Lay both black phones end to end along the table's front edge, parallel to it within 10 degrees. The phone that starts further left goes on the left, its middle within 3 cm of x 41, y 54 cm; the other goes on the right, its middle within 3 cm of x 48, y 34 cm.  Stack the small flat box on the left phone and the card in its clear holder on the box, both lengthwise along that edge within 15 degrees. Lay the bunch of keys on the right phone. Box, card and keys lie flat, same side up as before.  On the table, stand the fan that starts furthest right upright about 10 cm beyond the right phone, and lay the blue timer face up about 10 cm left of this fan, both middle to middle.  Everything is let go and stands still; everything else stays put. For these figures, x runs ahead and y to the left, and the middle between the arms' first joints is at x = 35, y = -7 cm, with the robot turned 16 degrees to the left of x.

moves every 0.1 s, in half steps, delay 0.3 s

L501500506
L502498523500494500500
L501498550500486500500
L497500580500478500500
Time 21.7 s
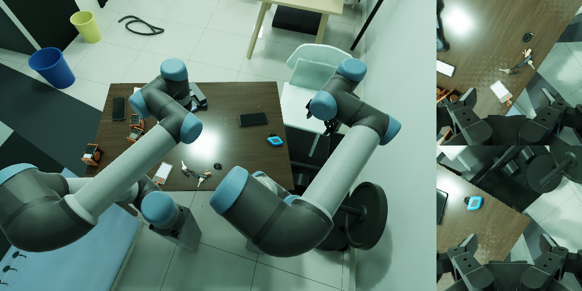C562 R597699376502600499551498414085 L466699381498600500550501413085

L491504610500472500500
L481512636500466500500
L463526660500460500500
L439542679500456500500
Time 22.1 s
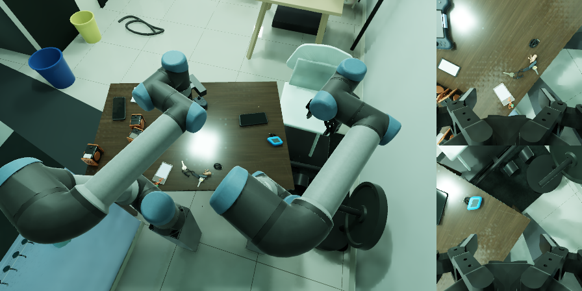C562 R597699376502600499551498414085 L466699394498600500560501420085

L410562693499454498500
L380582700499450498500
L347604695499450498500
L316624685500448500500
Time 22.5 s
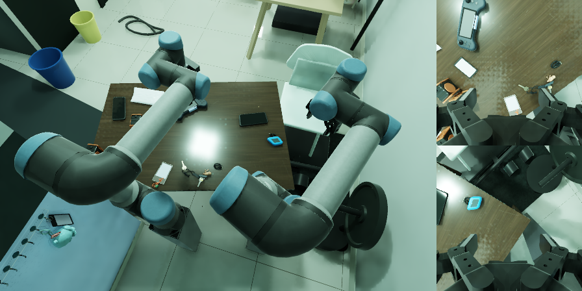C562 R597699376502600499551498414085 L456705425499600500579501438085

L287646665498450501500
L267662639498450501500
L346608577498468501500
L341612557500468500500
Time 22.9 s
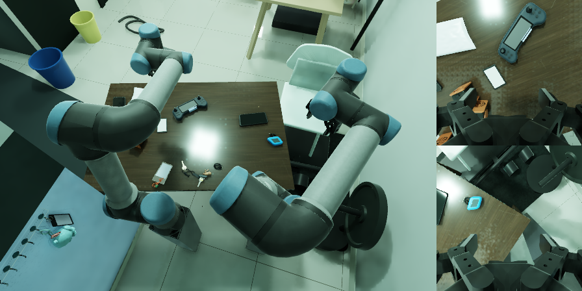C562 R597699376502600499551498414085 L425726460499600500594501466085

L320628544499466498500
L259674544499458498500
L278664515499462498500
L307650496500468500500
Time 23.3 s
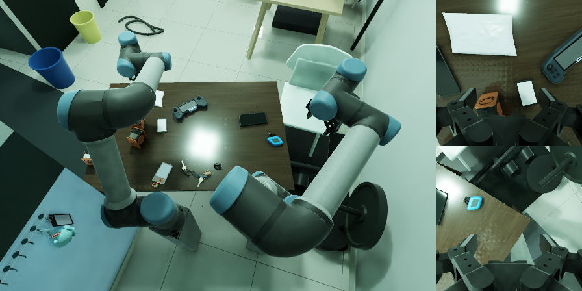C562 R597699376502600499551498414085 L392749475500600500599500489085

L341626484500472500500
L383598480500480500500
L426562483500488500500
L466530489
